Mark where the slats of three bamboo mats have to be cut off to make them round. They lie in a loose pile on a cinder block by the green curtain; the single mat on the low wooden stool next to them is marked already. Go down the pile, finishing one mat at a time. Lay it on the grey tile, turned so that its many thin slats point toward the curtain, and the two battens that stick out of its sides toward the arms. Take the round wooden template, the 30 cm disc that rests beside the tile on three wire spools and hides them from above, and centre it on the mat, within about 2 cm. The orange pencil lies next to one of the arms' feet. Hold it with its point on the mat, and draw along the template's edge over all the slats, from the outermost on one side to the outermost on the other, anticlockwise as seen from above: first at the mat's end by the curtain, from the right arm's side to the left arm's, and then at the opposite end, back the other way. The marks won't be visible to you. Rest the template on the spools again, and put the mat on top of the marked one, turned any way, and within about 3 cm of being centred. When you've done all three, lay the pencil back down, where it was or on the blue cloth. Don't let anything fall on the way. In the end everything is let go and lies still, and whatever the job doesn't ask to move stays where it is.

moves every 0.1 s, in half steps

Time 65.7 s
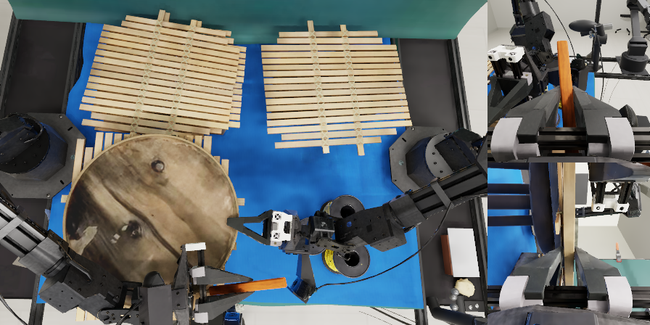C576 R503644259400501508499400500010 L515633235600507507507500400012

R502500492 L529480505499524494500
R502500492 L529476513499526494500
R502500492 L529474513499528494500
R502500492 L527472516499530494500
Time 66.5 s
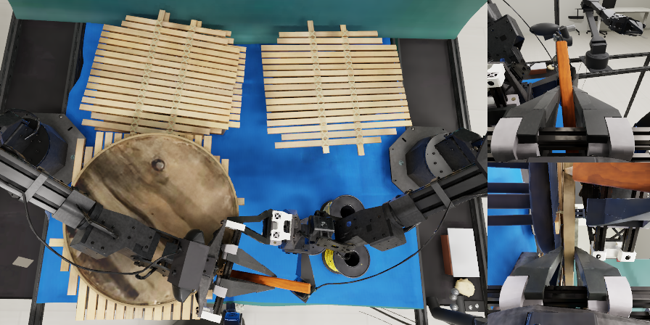C576 R503644260400501509499400500010 L523634237596505473473498404012

R503500489 L510474524503504493500
R503500489 L504474514
R503500489 L499476506
R503500489 L499474506
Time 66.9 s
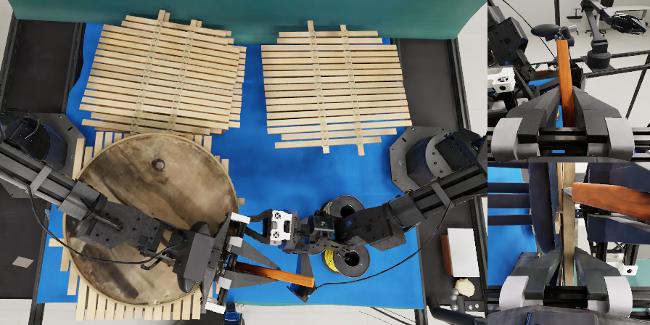C576 R503644260400501509499400500010 L525634239596505472472500404012

R503500489 L499474506
R503500489 L499476503
R503500489 L500480500
R503500489 L499488498
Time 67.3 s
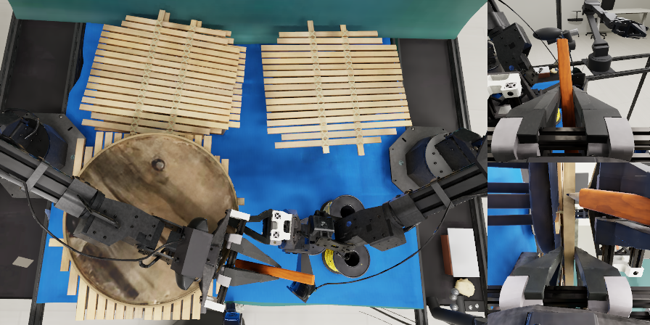C576 R503644260400501509499400500010 L525632240596504472472499404012

R503500489 L498494497
R503500489 L500496496
R503500489 L500496496
R503500489 L500498496
R503500489
R503500489503498501490 L504478495500500500490
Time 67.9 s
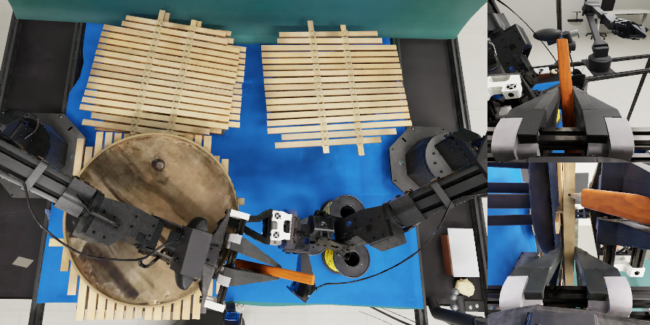C576 R503644260400501509499400500010 L524631240596503472472499404012

R503500489 L507458493
R503500489 L505432509500492496490
R504500488 L501418525497484492490
R504500488 L486404558495468491490
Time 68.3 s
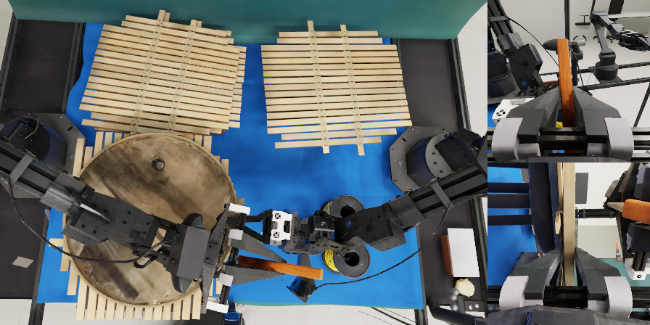C576 R503644260400501509499400500010 L525620244598501480480502402012

R503500486 L472396581491456494490
R503500489 L449408600490448506490
R503500489 L432428610491444520490
R503482489504498510491 L403474591491460546490
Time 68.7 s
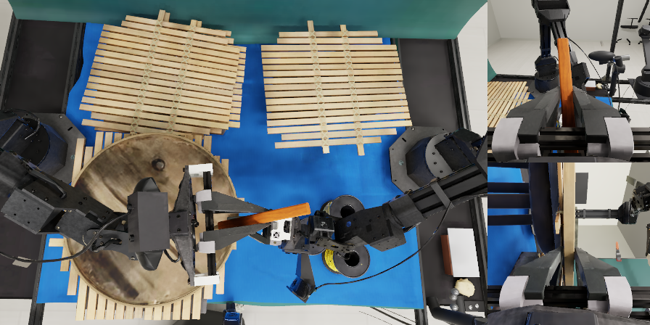C576 R503644260400501509499400500010 L517605260600503508508500400011

R504462491504498521491 L381516566486478565490
R524448504504506521491 L369536562483486572490
R544436518504516521491 L368550568481486573490
R569430523502520518491 L381548593483478564490
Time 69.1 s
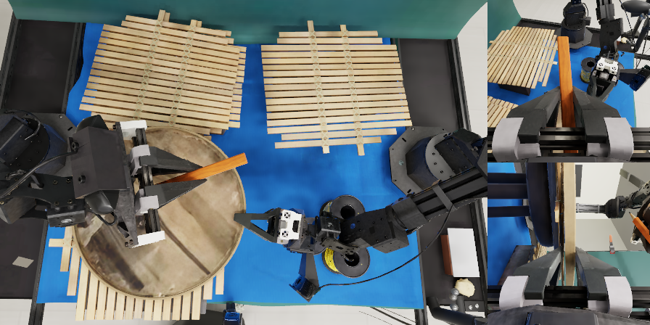C576 R506644261401496513503400498010 L495606274590540520521500402011

R584428526501520516491 L394544610485472556490
R602432517500514514491 L408538632487466548490
R612440510500510514491 L414534638490462541490
R617446503500506514491 L405534627488464538490
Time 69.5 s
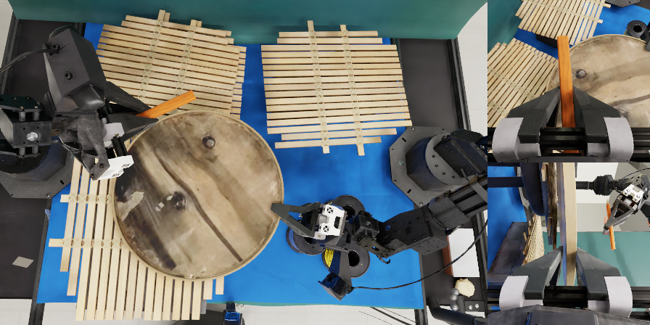C576 R522639266403495524505400496010 L476609297569565530540500408011

R619448499500502514491 L392536614485464537490
R618454497500500514491 L376544593480466536490
R620460496501498516491 L368550579475468536490
R611464497501496516491 L383564584476466534490
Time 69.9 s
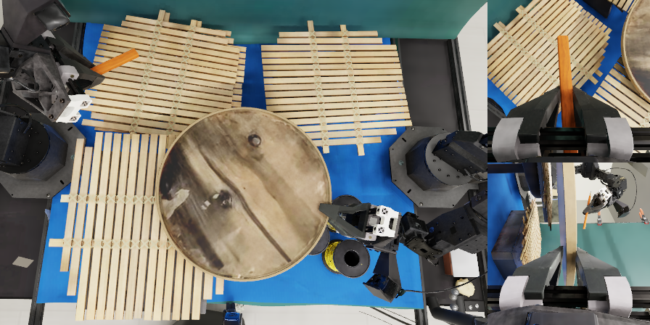C576 R545636265403491525508400496010 L450615317546582534560499420011

R606470496501492513491 L400576597477462531490
R596474495501488513491 L423588616481456526490
R594478496502486515491 L440594627483452522490
R588488495501482516491 L440596627486452516490
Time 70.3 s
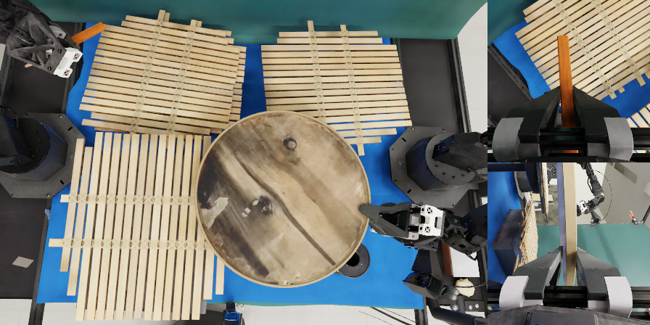C576 R562636265402488518512401495010 L435627337526590535579502439011

R589494492499478517491 L428598622486452511490
R578504489499476517491 L408596609487452506490
R571512489500476514491 L392594600488450503490
R561518488501478513491 L380592579488450500490
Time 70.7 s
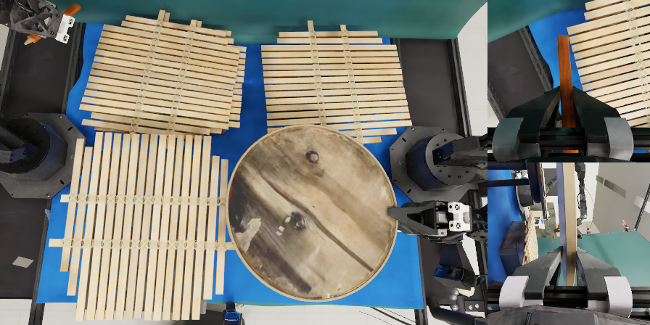C576 R575640263402483506517401499010 L417640355512592536593502464011

R556520489501478513491 L370594564490450499490
R552524489503478512491 L379604547492458498490
R552526489502476511491 L392614534492466498490
R549528488502478511491 L421626525493480497490
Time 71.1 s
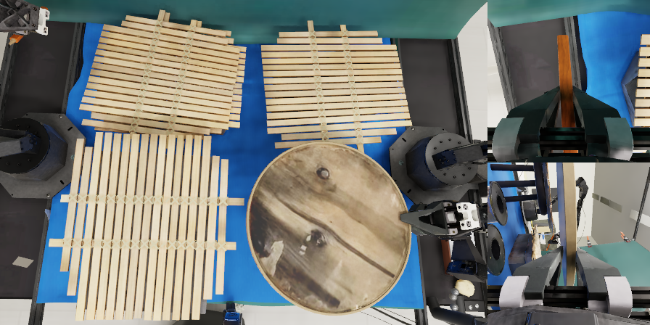C576 R583645261402481495519402502010 L398654363504593536599501485011

R549530488502478511491 L440634521494488499490
R546532490503480508491 L461632517496494498490
R543534490504482507491 L472624512496496498490
R539536487502488503491 L485612509
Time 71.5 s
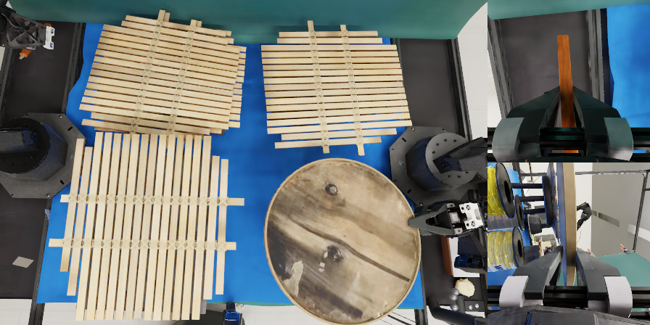C576 R591653259404479483521402503010 L389674367503593536599501489011

R537538487502494499491 L493602507494496499490
R524534485502506492491 L497582502
R514532484503514486491 L498568497
R505528490506514482491 L500558493
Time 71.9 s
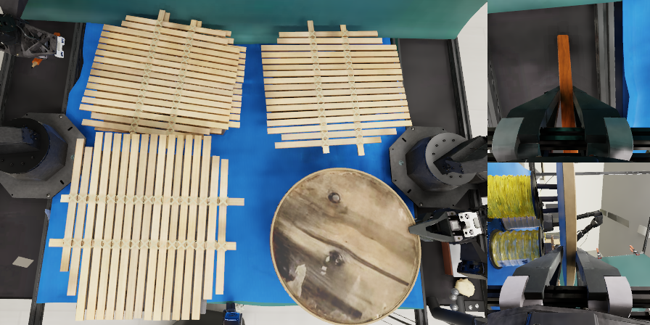C576 R595661256402486484514401502010 L388686369503593536600501490011

R501526494503510479491 L501556490
R501524497501506478491 L498540489
R501524497501502478491 L500530488
R499522498501500478491 L500524486
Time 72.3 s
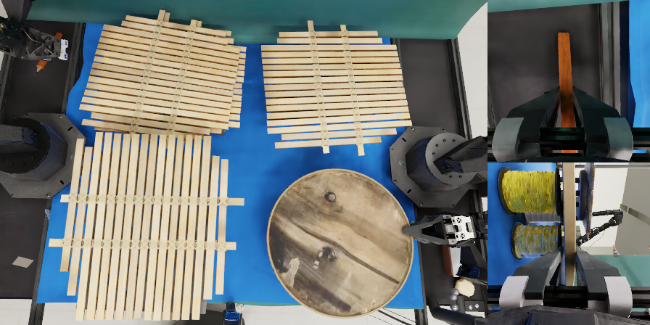C576 R595668256401500489500400499010 L388690370503593537600501491011

R499524498502500477491 L499522484494500499490
R501512497500498486491 L499520484494500499490
L499520484493498500491
L500518486493498500490
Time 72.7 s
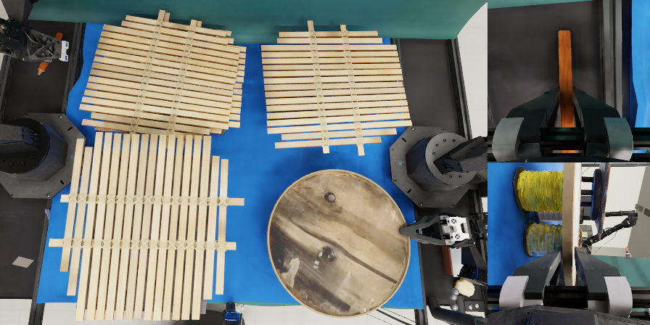C576 R595671256401510490490400499010 L388692369503593536600500491011

L500512488
L502506492
L501504494
hold
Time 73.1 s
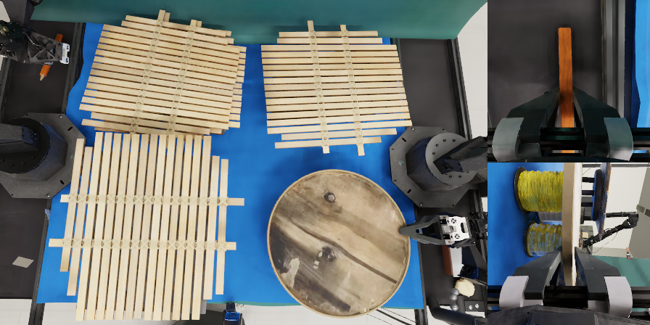C576 R595671256401511490490401499010 L388693368503594535600500491011

hold
hold
hold
R500498500501500502519 L500498500500500500521
R502498499501500502519 L501496502500500500521
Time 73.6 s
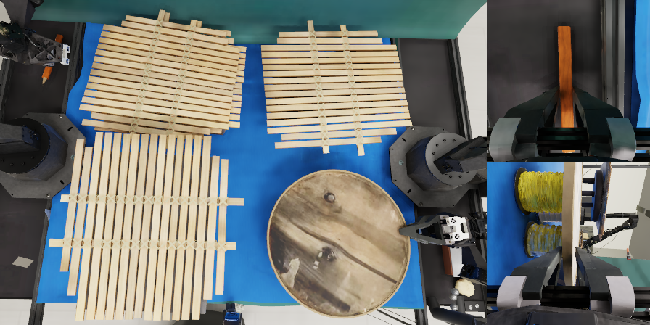C576 R595671256401511489489401499019 L388694367503594533600500491021

R516496507502502499519 L501474502503502501516
R532496513501506497507 L499452503
R545490519500508500500 L498416501
R551484525499510503500 L497392499
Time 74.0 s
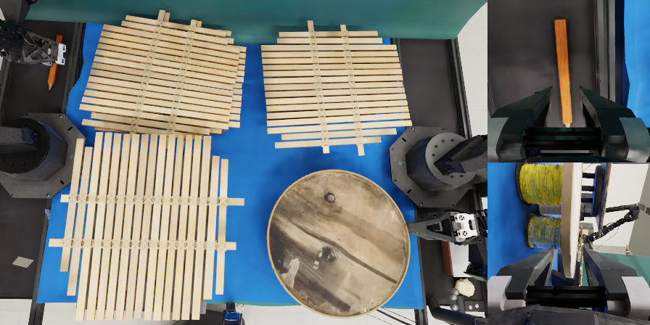C576 R600669259401511492489401498032 L389686364504595531599499490030

R542468537498516513500 L501374497506498494500
R532454548498520523500 L504370491504498488500
R508446554499526522500 L518370472503496470500
R492446555499530517500 L532368457502496454500
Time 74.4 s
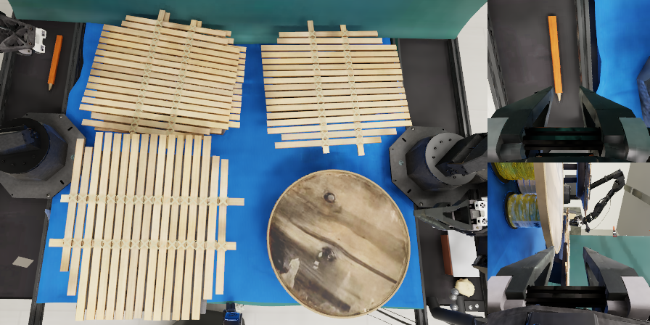C576 R604663265400502502498400499032 L391669359512595530599491489030

R461446559500538507500 L556380458504506441494
R438446567501542502500 L574392468508514434494
R418450558497538495500 L581426483497520431500
R410454544497532492500 L578456494484522432500
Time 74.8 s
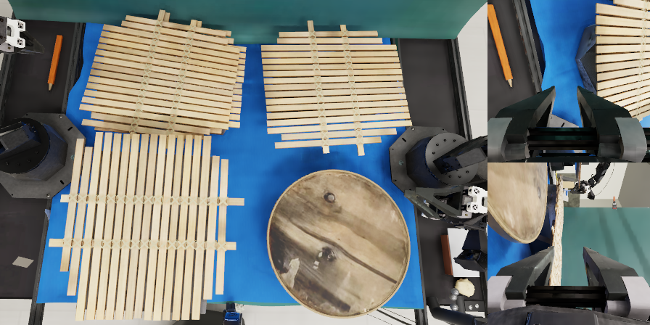C576 R593653276403502526498400500032 L404654349552582522585451482025

R400458524496520490500 L569482502472524435500
R396462510497510492500 L561494507467524438500
R386464491496500490492 L554496511466520441500
R377464480497494488492 L550494512467518443500
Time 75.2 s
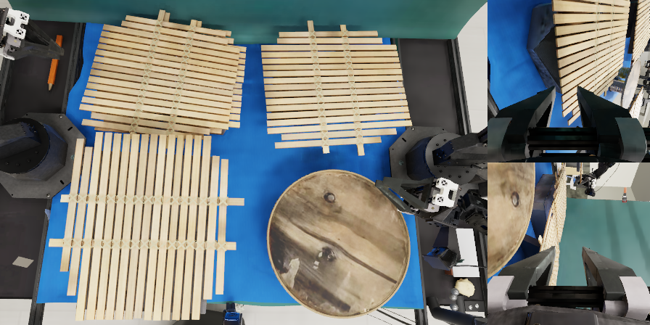C576 R574647279406510533490401500027 L415655348581559496558420488025

R370464468494490487495 L539490514475514452500
R368462457493486488500 L527490516482508464500
R365462449493482488500 L514490515495504480500
R365462445493480488500 L504490514502502492500
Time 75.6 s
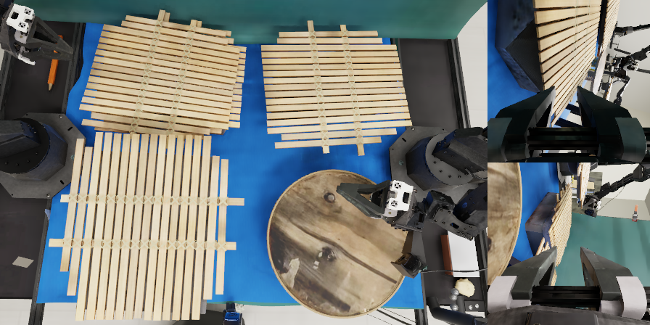C576 R554643275406519527481402501025 L420656348590542486542409497025

R362462444493478488500 L500488512505502497500
R361462443493478488500 L498488513
R362462444494478490500 L498490513506500499500
R360460445494478490500 L500490512506500499500
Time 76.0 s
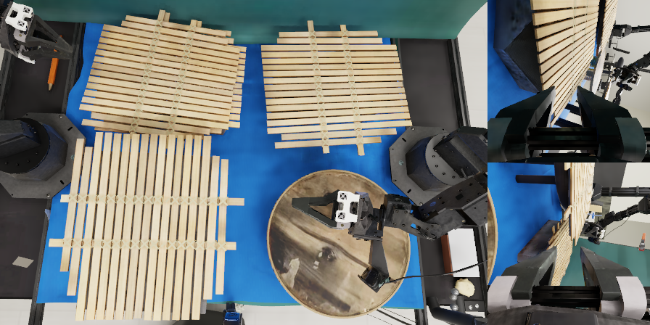C576 R532639267405528515472404501025 L420655349590541486541409496025

R372464450494480490500 L501494509
R384464457494482490500 L501494506
R411470466494488494500
R432472474493492497500
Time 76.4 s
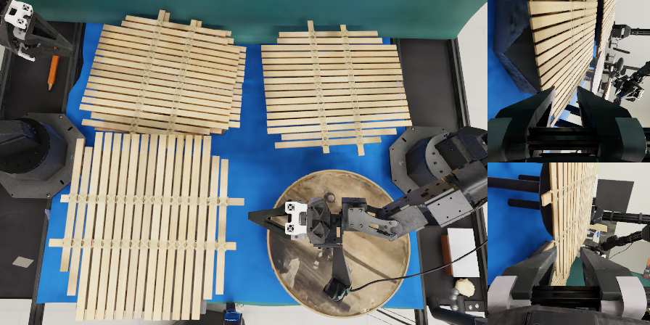C576 R512635261407536504464407498025 L420654350590541486540409495025

R458476481493496500500
R477480489494498501500
R486482492
R488482496
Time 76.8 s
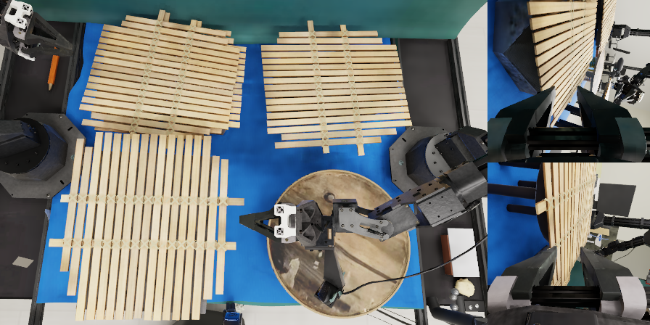C576 R509635259407538502462407499025 L420654350590541486540409494025

R488482496
R488482496
R491486496
R494492499
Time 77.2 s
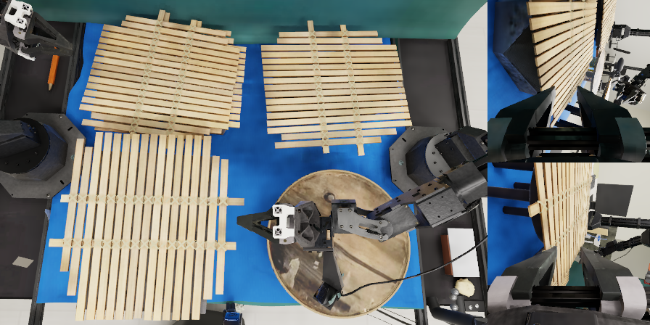C576 R508633259407536501464407500025 L420654350590541487540409494025

R497496499
hold
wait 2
R498518501501500513500
R498536504500500526500
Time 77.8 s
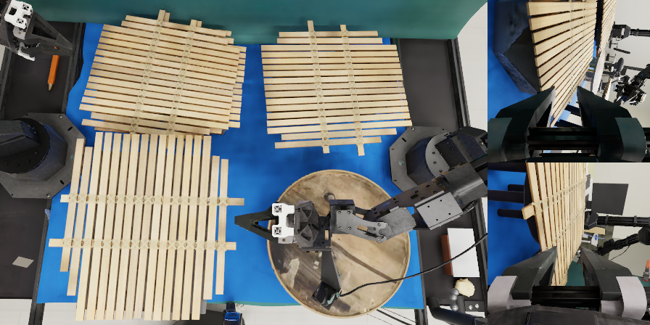C576 R507633259405531502469405503025 L420654350590541487540409494025

R501568506505500539500
R505582504509498549500
R496568498509496541500
R492548491507494531500
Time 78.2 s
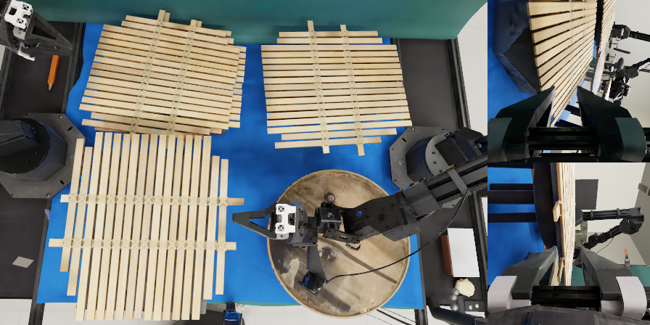C576 R505645260400507503493400502025 L420654350590541487540409494025

R480526494503496517500
R471512499503498508500
R466500502
R465494505
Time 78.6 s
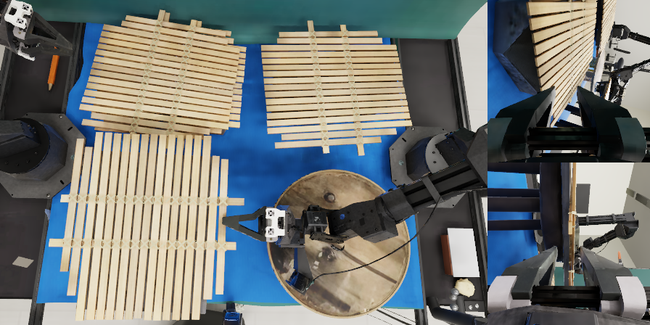C576 R500647260400502501498400499025 L420654350590541487540409494025

R479494501
R493496500
hold
hold
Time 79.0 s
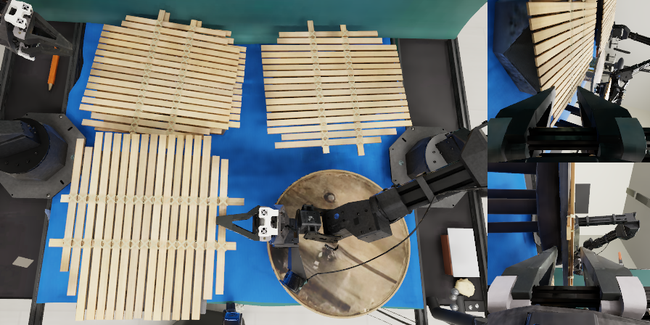C576 R498647260400502501498400500025 L420654350590541487540409494025

R503500501498500501476
R502500499498500501476
R502498499498500501489
R503504501499500498494
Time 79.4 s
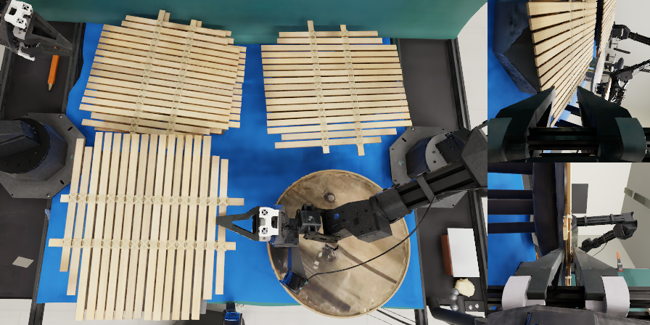C576 R498646260400500501500400500007 L420654350590541487540409494025

R503504501499500498494
R501502502499500498494
R501484502
R503466501499500503494
R503454501
R500442500500500507494
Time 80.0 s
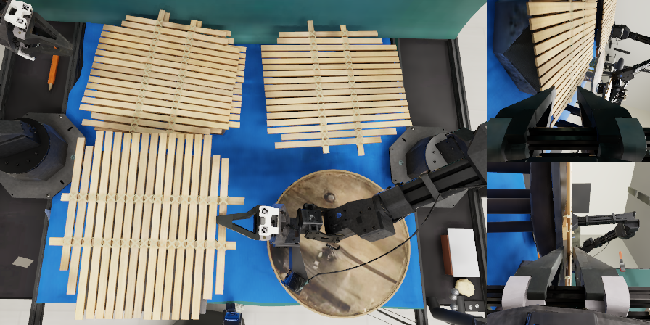C576 R498645260400503502497400501007 L420654350590541487540409494025

R500448500501500509494
R499460498501500509494
R499466498500500507494
R499466498500500507494
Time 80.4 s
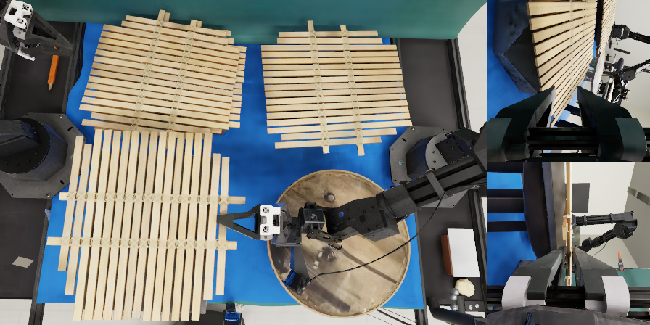C576 R498643260400503502497400501007 L420654350590541487540409494025

R499466498501500509494
R499466498501500509494
R499472498501500506494
R499482498
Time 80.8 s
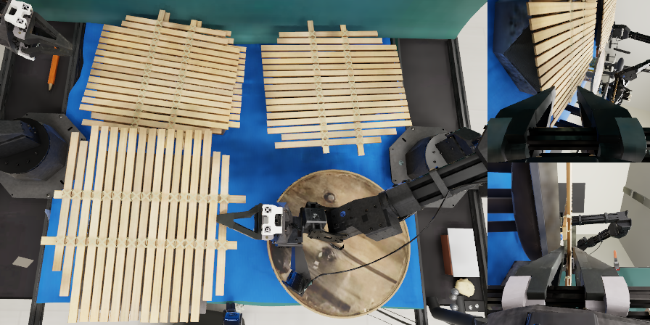C576 R498640260400500502500400500007 L420654350590541487540409494025

R499492498
hold
hold
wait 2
R509498518 L500520500496500486500
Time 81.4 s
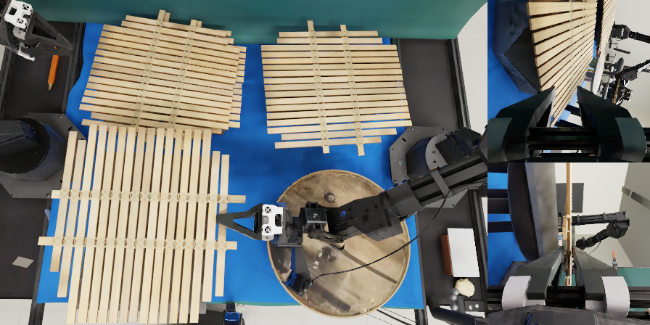C576 R498639260400499502501400500007 L420655350591540486540408494025

R517498539 L502536499495500473500
R534502578 L502558496490498454500
R543508612 L503572493488498442500
R551508635499504494494 L511562491486498450500
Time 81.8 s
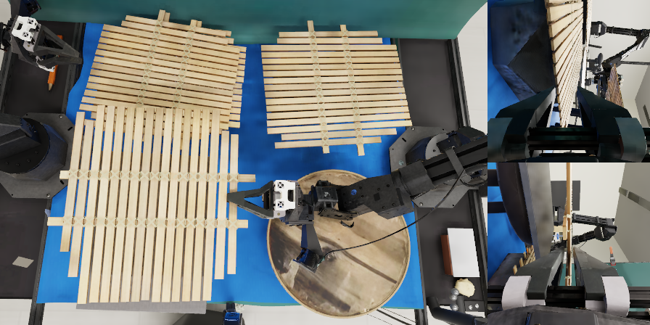C576 R504636272400498501502400501007 L420665351598516484515401496025

R556510640500502493494 L520544490487498461500
R562512638500500493494 L530520488494498478500
R565514636502500492494 L538504486495500489500
R572518632502500492494 L542498484
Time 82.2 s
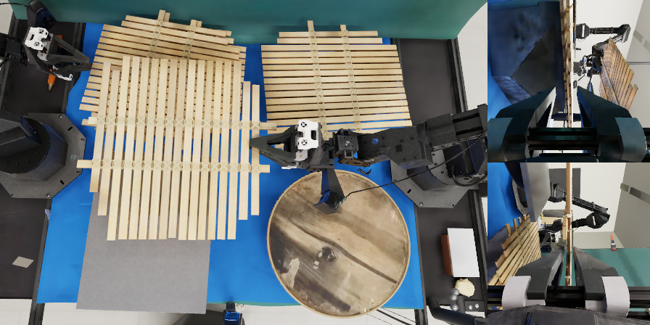C576 R514634296400499501501400501007 L425669351599503486503400498025

R579520628502500492494 L542496481
R590522618501498490494 L529496482
R595520611501498490494 L514496484
R605522602499496491494 L506496487
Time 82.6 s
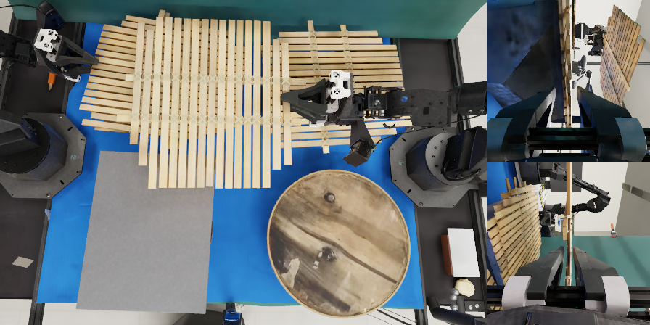C576 R529633317400500499500400499007 L429669350599503485503400499025

R612526593499496491494 L504498488
R620528583496496490494 L503496486499500498476
R623526577496494490494 L502496487497500499476
R628528569495494491494 L501498490497500499489
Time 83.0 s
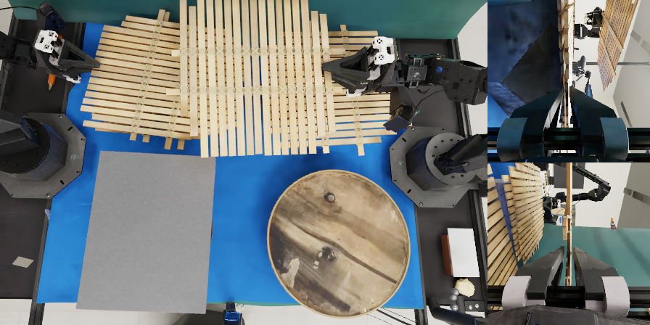C576 R546633331400503496498400496007 L429669349599502485502400500006

R630530565490494492494 L501498494500502500495
R634530553489494493494 L500498496500502500495
R635528548490494495494 L501498497500502500495
R633532533488494496494
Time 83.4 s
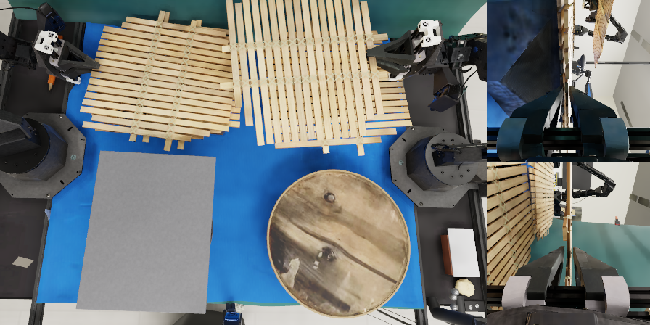C576 R573636341401508492492400495007 L429669349599502485502400500007

R629534519489494497494
R602544510489496497494
R575552508489498497494
R547562504490500495494
